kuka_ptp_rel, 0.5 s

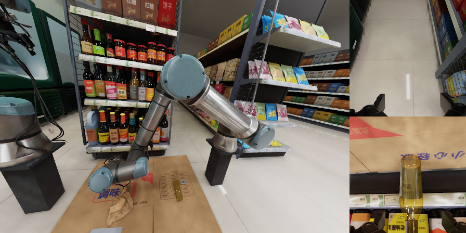R joints 180 -27 95 -147 -155 102, 113 113 164, 90 -9 -42, 10 100 0, 87. L joints 110 -114 107 -110 -99 -163, 369 713 717, 48 0 -88, 0 -100 0, 88. Camera -461 -25 641, 92 -23 -31, -21 -97 10

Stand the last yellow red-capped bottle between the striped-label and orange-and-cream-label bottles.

R: PTP_REL {A1 -5.69, A2 7.44, A3 -1.92, A4 -17.76, A5 -0.21, A6 -13.53}
R: GRIP(75.6)
